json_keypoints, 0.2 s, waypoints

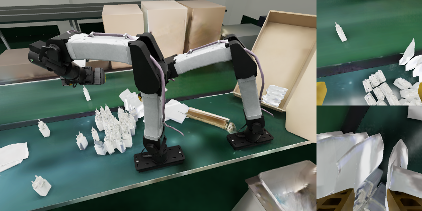R 247 215 111, 38 29 -88, -69 -55 -48, 33. L 265 442 263, 72 -14 -68, -18 -98 1, 94. Camera -361 305 613, 74 -19 -65, -24 -97 0
{"right": {"points": [200.9, 180.2, 216.6, 265.1, 228.9, 123.8, 229.0, 200.2, 98.7]}, "left": {"points": [178.4, 458.6, 344.1, 255.1, 385.9, 263.6, 275.2, 498.1, 262.1]}}

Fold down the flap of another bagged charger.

{"right": {"points": [198.4, 179.8, 197.8, 260.2, 227.0, 102.5, 222.7, 197.3, 78.5]}, "left": {"points": [178.7, 458.4, 344.1, 255.3, 385.7, 263.5, 275.4, 497.9, 262.0]}}
